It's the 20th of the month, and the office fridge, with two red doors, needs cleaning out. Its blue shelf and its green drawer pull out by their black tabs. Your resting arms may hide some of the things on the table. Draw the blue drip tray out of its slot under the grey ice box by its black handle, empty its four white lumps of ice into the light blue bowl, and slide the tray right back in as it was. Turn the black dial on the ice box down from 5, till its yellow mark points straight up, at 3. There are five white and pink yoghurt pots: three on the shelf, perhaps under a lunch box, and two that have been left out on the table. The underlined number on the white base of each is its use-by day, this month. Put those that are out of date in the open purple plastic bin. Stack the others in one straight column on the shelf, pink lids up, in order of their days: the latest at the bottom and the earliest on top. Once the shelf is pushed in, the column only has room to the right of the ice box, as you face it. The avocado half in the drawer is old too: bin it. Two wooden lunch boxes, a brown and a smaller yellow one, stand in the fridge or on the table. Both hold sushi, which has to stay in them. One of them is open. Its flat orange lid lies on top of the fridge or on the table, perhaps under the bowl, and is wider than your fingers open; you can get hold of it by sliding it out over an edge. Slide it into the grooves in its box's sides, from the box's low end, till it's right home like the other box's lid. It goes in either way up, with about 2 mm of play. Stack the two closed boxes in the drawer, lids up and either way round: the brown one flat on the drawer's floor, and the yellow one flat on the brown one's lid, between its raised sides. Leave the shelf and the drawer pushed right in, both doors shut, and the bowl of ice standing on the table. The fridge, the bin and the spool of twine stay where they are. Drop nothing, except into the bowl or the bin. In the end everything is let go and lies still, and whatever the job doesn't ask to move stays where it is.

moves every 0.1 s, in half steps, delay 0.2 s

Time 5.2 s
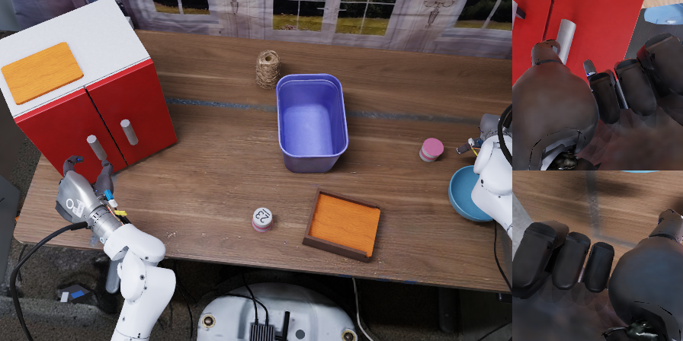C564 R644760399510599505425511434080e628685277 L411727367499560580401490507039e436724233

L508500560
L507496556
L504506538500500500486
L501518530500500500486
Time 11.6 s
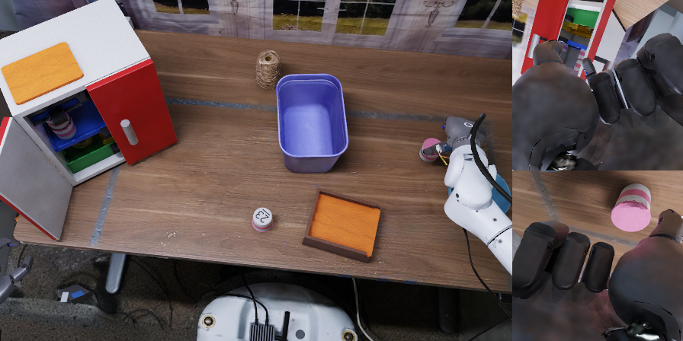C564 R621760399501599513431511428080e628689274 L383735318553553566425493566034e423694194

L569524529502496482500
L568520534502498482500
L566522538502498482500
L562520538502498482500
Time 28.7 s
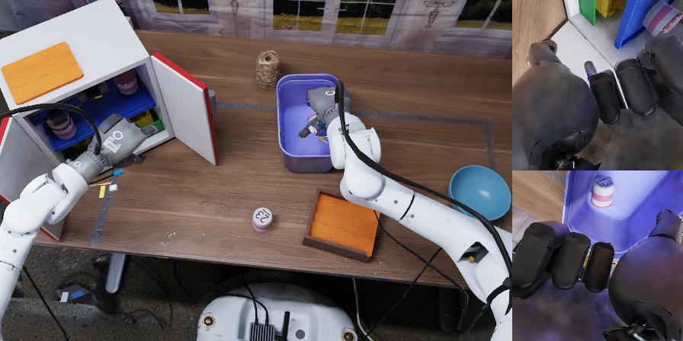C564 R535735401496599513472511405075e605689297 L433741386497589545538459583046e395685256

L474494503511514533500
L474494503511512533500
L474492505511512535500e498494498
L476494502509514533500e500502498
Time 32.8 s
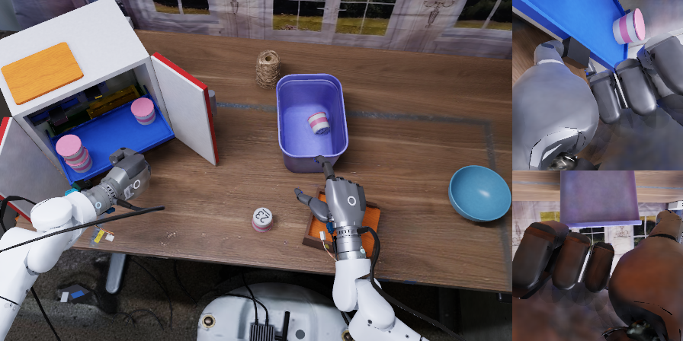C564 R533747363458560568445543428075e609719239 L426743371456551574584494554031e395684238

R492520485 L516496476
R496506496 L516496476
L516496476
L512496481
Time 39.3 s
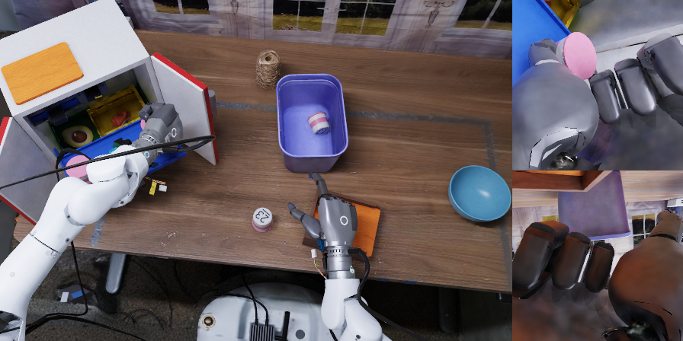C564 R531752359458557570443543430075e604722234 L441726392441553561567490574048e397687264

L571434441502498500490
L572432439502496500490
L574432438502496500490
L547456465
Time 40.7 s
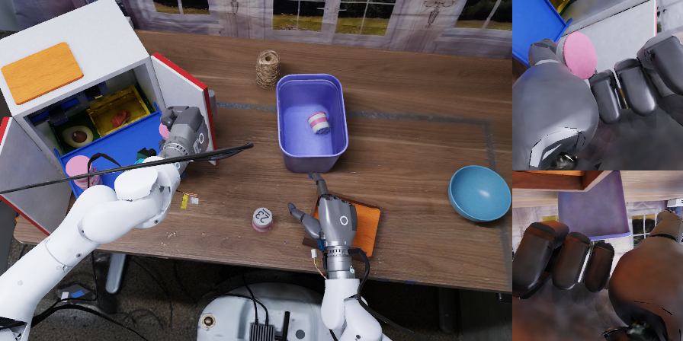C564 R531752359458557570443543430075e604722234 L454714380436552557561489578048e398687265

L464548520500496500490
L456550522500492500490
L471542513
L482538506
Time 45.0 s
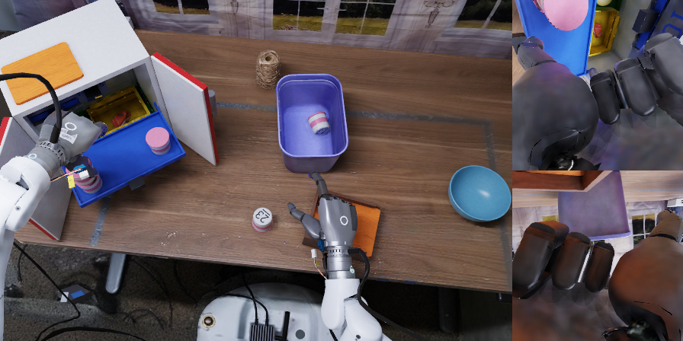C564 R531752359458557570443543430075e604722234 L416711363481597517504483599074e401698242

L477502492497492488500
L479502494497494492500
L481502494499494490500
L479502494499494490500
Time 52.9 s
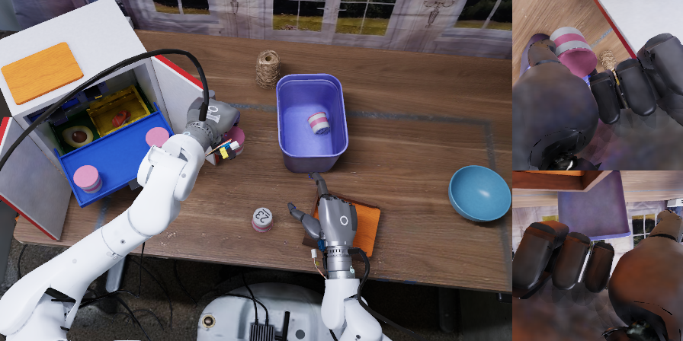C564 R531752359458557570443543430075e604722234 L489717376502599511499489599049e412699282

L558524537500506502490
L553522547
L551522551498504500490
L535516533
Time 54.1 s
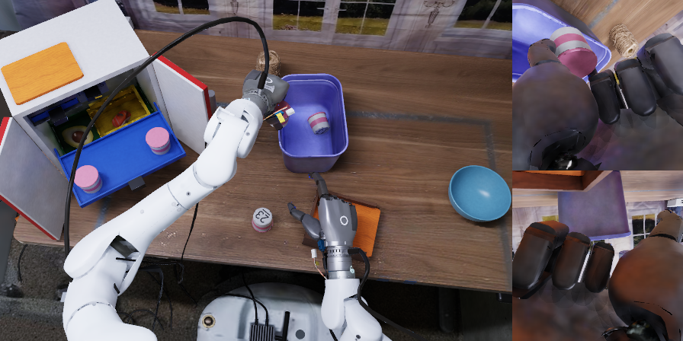C564 R531752359458557570443543430075e604722234 L517726401501599510504490599049e436701303

L532512535
L540514542
L544512540498502500490
L533512533
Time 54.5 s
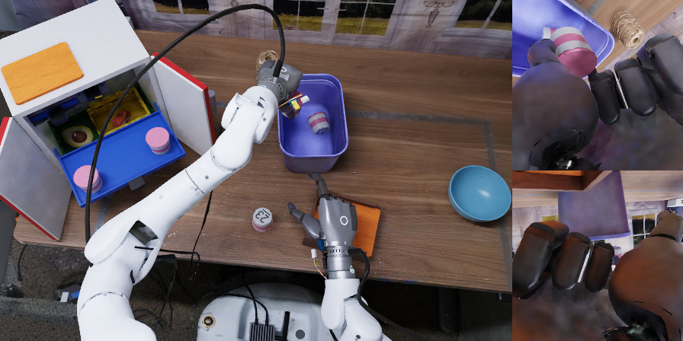C564 R531752359458557570443543430075e604722234 L525728410502599511506489599049e444699308

L518508518
L513516511
L513524509
L515526505
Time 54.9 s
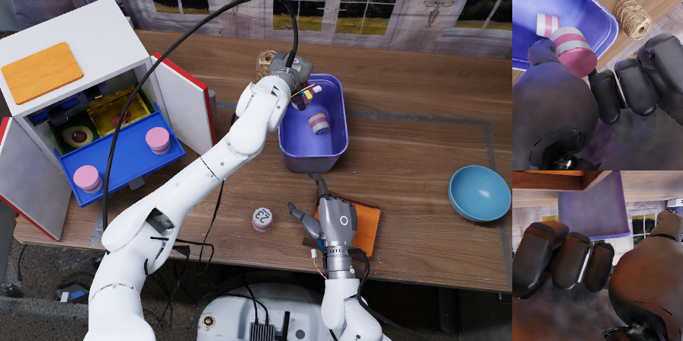C564 R531752359458557570443543430075e604722234 L529730415501599511506489599049e450697312

L513522505
L511518505498502500490
L508516503
L508514503
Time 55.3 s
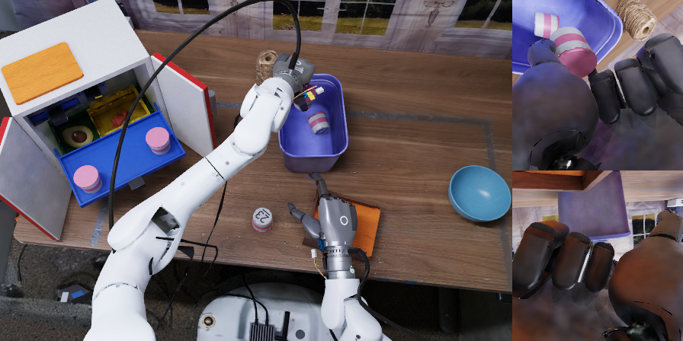C564 R531752359458557570443543430075e604722234 L530734416501600510506490599049e452697312

L510514503
L510512501
L506508499500502500532
L506502497500502500532
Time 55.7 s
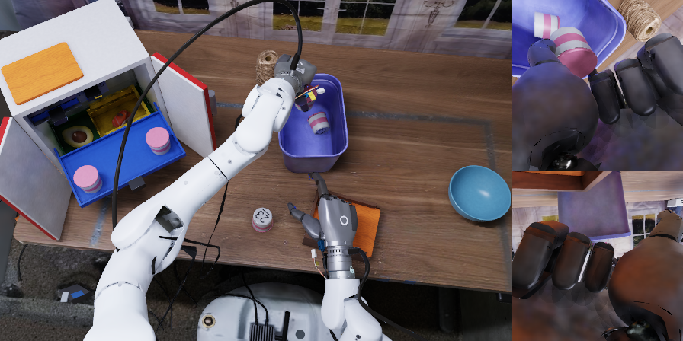C564 R531752359458557570443543430075e604722234 L531736417501600510506490599049e454697312

L504502496500502500524
L504504496
L504506496
L502504498
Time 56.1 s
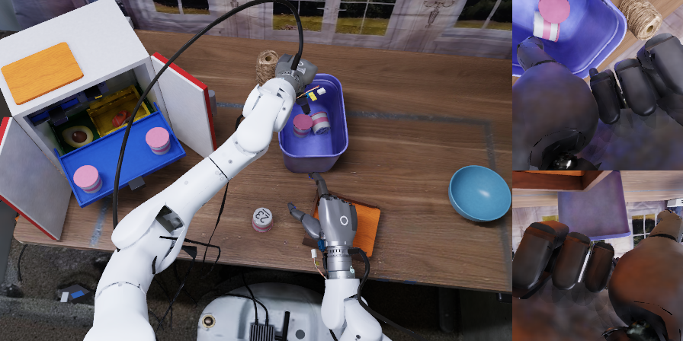C564 R531752359458557570443543430075e604722234 L532735418501599510507490599074e454697312

L502504498
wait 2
L484482479502494496500
L468464461505488493500
L457480452507484489500
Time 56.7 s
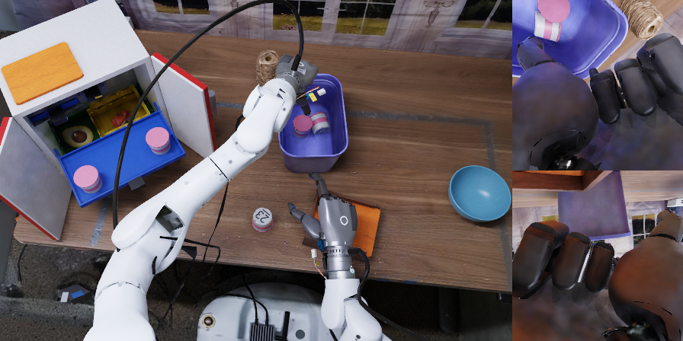C564 R531752359458557570443543430075e604722234 L531735416502599510506490599074e452699310

L459504448507484487500
L454522442507482487500
L470514459505488491500
L468508459503490492500
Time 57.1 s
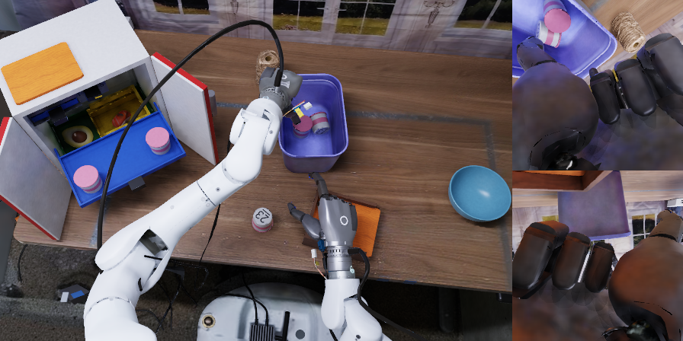C564 R531752359458557570443543430075e604722234 L521734406508598517492484598074e444706302

L454500458505486491500
L445506449505484491500
L466504463503490494500
L464500465503492494500
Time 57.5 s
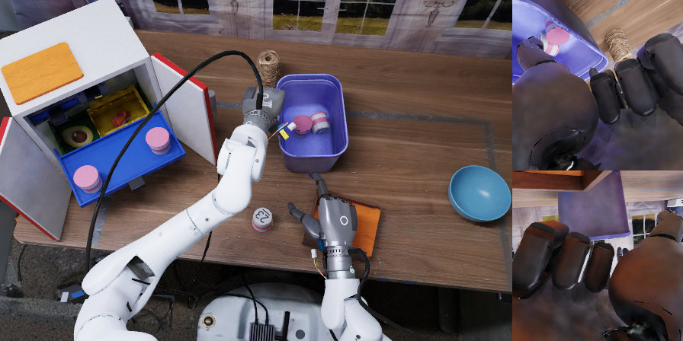C564 R531752359458557570443543430075e604722234 L513735398511597520482482597074e438711292

L452492459505490493500
L443496451503488494500
L464498465501492494500
L463494467503492494500
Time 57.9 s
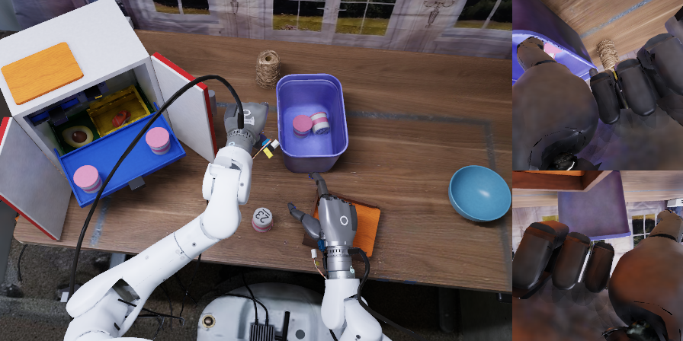C564 R531752359458557570443543430075e604722234 L504735389514596523475481595074e431714283

L450490459503490494500
L441492452502490496500
L461490468502494496500
L461488468504492496500
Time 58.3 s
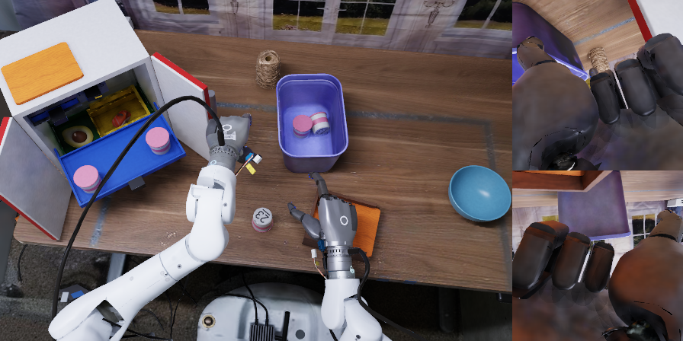C564 R531752359458557570443543430075e604722234 L495735381516595526469480593074e425714274

L450488461504490496500
L443490453501490494500
L459492468502494496500
L457490470502492496500
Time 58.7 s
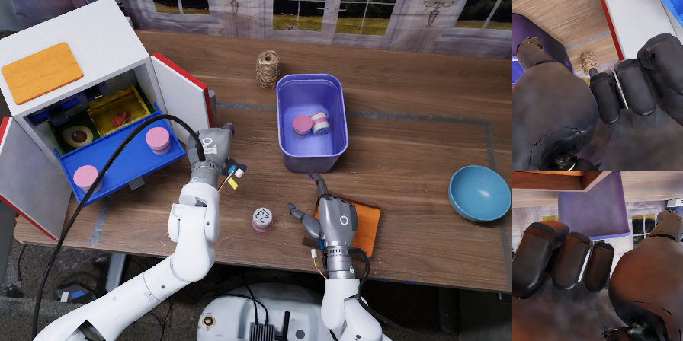C564 R531752359458557570443543430075e604722234 L486733374518594528463480591074e418713265

L444488465502490496500
L436488460503488494500
L457490474502492496500
L455492476502492498500
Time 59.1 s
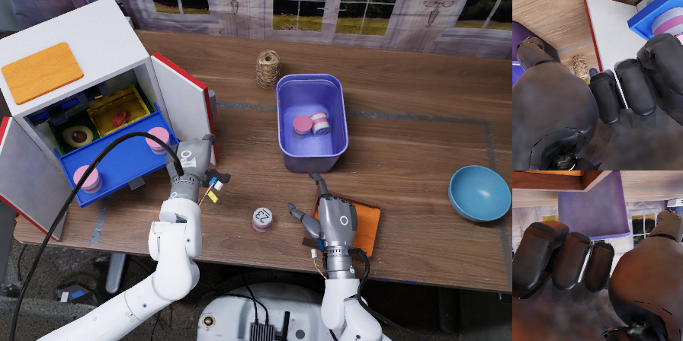C564 R531752359458557570443543430075e604722234 L476731367519593531456480588074e413710255

L441488474504488496500
L430492467501486494500
L454494480500492496500
L452490485502490498500
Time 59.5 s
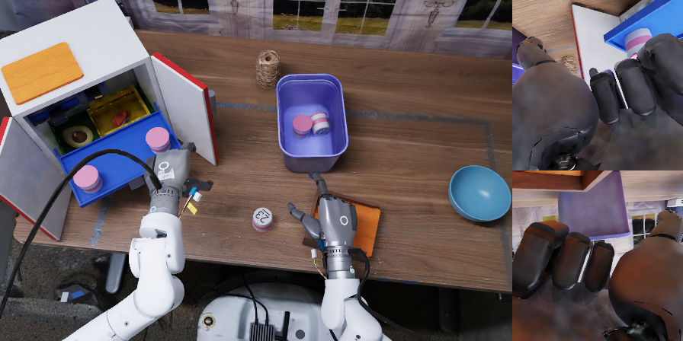C564 R531752359458557570443543430075e604722234 L466730362520592533450481584074e409707244

L438488482504488496500e506496437
L427492477503486494500e509494425
L448494485502488498500
L449492491502488498500
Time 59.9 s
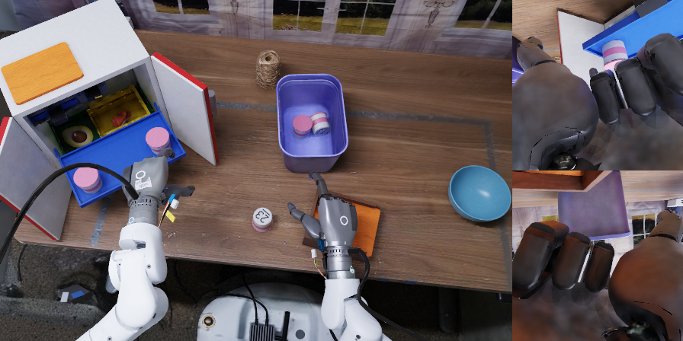C564 R531752359458557570443543430075e604722234 L455729358521591536443482580075e409705233

L439492492501486494500
L425492489501484494500
L449492493502490498500
L445494497502488498500
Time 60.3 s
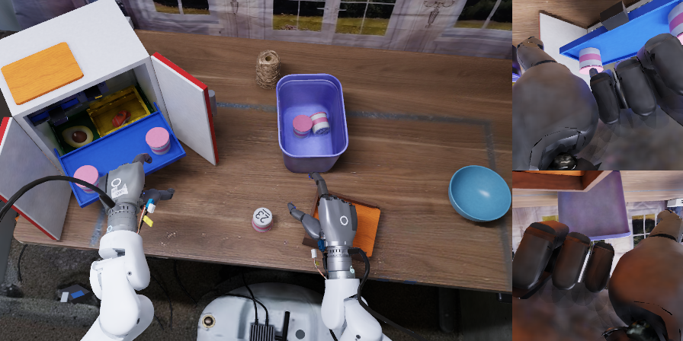C564 R531752359458557570443543430075e604722234 L444728356521590538435484575075e410704225

L436496498504484496500
L421494498504482496500
L445496497502488496500
L442494500502486496500
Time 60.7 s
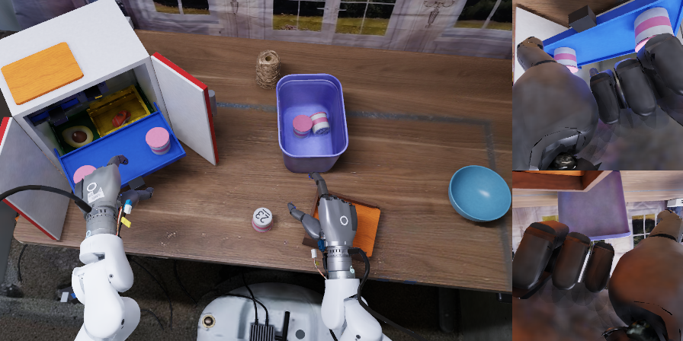C564 R531752359458557570443543430075e604722234 L433727356520589541428485568075e413705219

L434494500502484496500
L426494501502482496500
L444494501502488496500
L452494501502490496500
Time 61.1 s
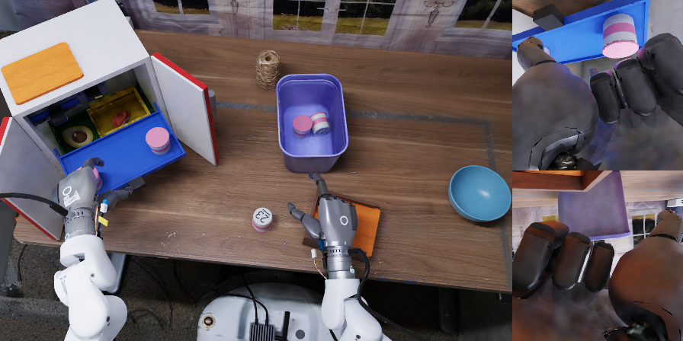C564 R531752359458557570443543430075e604722234 L420727355519588544421487560075e415706217

L456494500502490498500
L460494502502490498500
L468496501502492498500
L474498501502494498500
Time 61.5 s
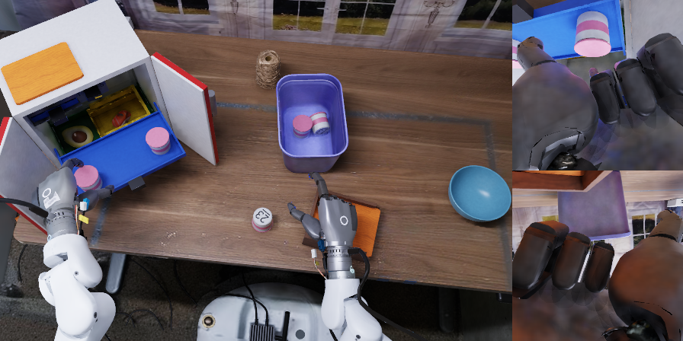C564 R531752359458557570443543430075e604722234 L412726355518587546417488555075e417707216

L478498502500496498500
L482496502500496498500
L482494502
L482496502502496498500
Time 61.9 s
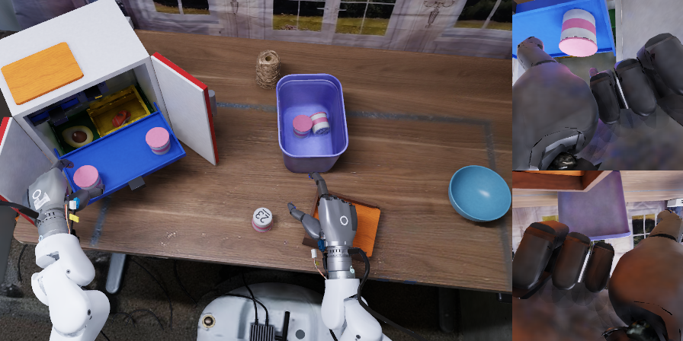C564 R531752359458557570443543430075e604722234 L408726355518587546415490552075e417707216

L482496502
L488496501502496500500
L494496501
hold
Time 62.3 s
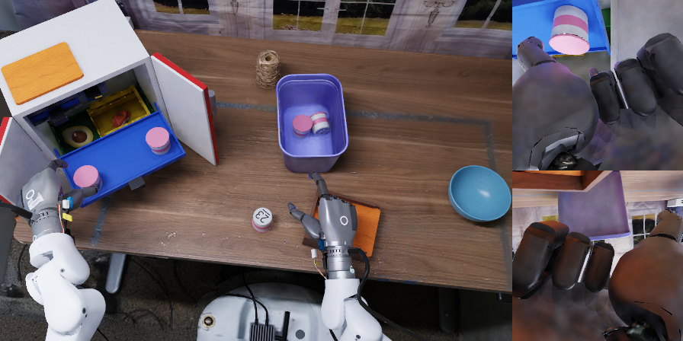C564 R531752359458557570443543430076e604722234 L405726355517586547414490550075e418708216

hold
L498496502
L498496502
hold
hold
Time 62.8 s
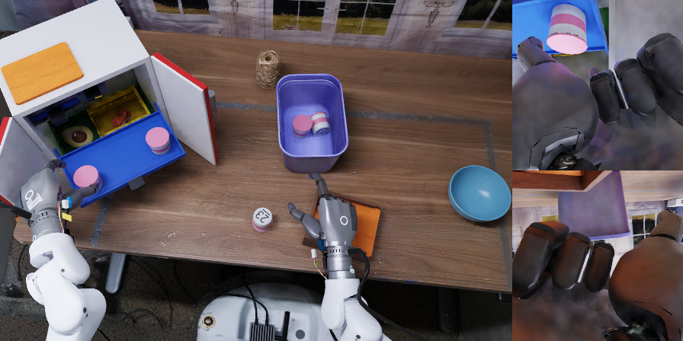C564 R531752359458557570443543430076e604722234 L405726355517586548414490549075e418708217

hold
L505526512
L510554523
L514560521
L509542513
L505526510
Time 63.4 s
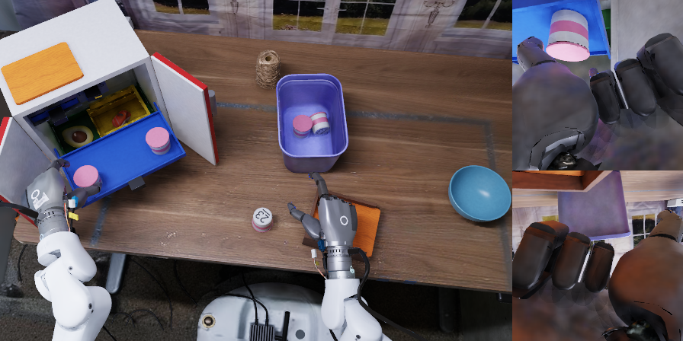C564 R531752359458557570443543430076e604722234 L406733359517586548413490549075e419710219

L503514506498500500460
L502506502498500500460
L500502500500502500460
L500502500500502500460
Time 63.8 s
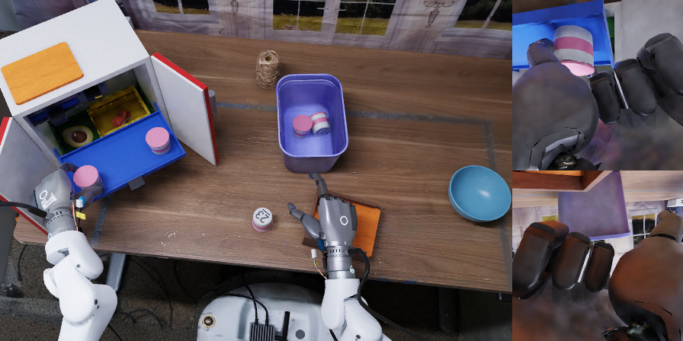C564 R531752359458557570443543430076e604722234 L406736360517586548413490549048e420711220

L498502498500500500460
L500502500500500500460
L502472500
L506442501
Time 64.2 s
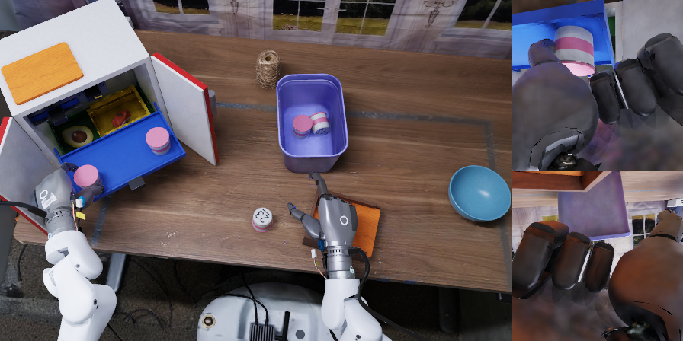C564 R531752359458557570443543430076e604722234 L406736360517586548414490549048e419711220

L534426517502508502490
L561430528502516502490
L571448529502518500490
L569458527502516500490
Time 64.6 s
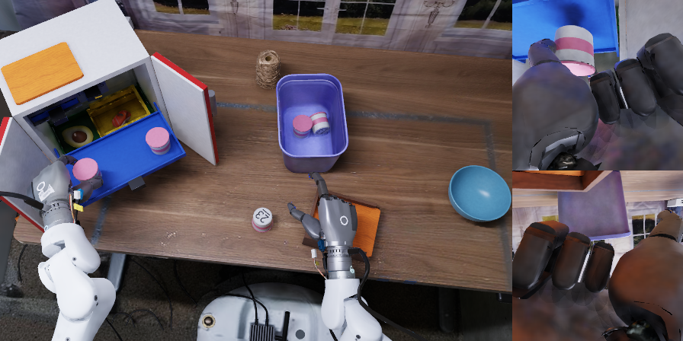C564 R531752359458557570443543430076e604722234 L412726362519587546416491553048e415709225

L565466526502514500490
L565464526502516500490
L567464526502516500490
L565462526502516500490
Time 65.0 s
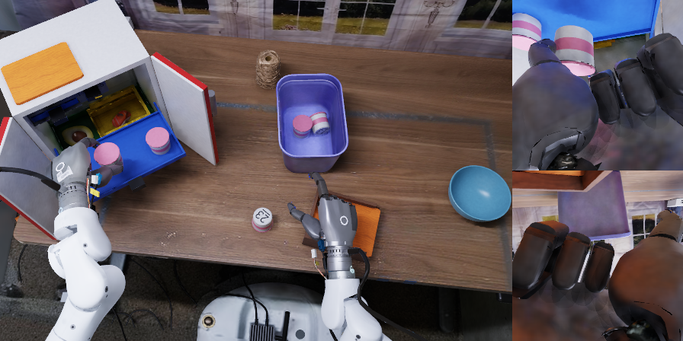C564 R531752359458557570443543430076e604722234 L425719367524587544422490562048e411708233

L565464524502516500490
L565464524502514500490
L560468522500514500490
L542476516500510500490
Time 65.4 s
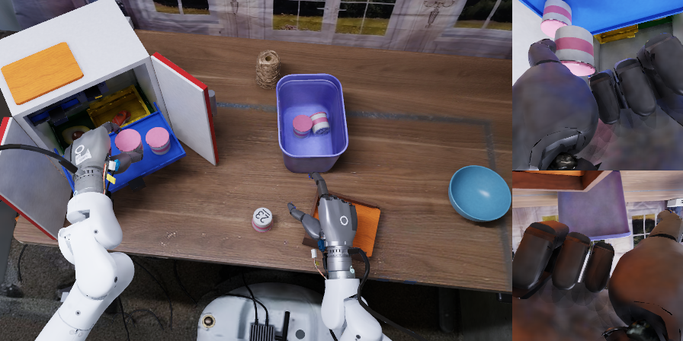C564 R531752359458557570443543430076e604722234 L437713371529586541428491569048e408706242

L531480513502508500490
L533482513502508500490
L533482511502508500490
L527484509500506500490
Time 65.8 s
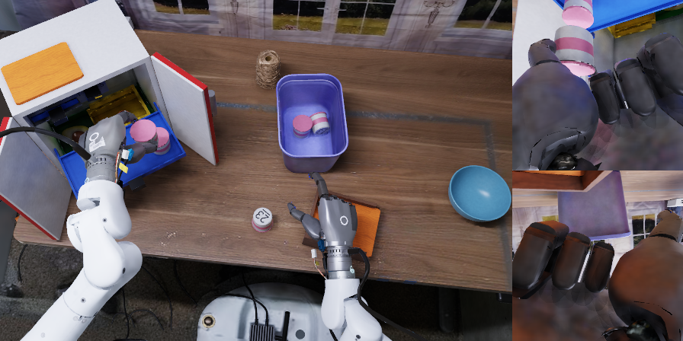C564 R531752359458557570443543430076e604722234 L444709374531586540433490573048e407704249

L523488508500506500490
L519488508e511512513
L517492506e513514511
L517492506500504500490
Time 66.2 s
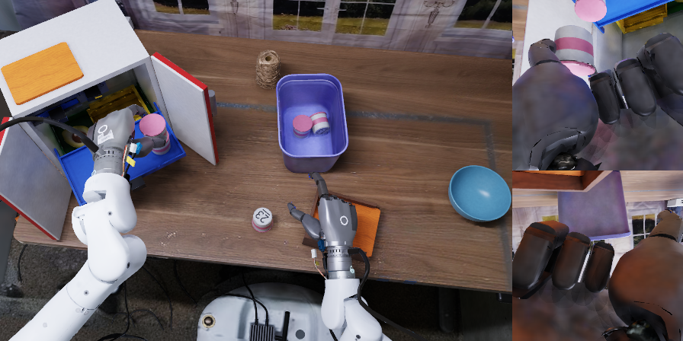C564 R531752359458557570443543430076e604722234 L448706376532586539435490575048e406704253

L515492505
L513492505500504500490
L508494503
L504496502
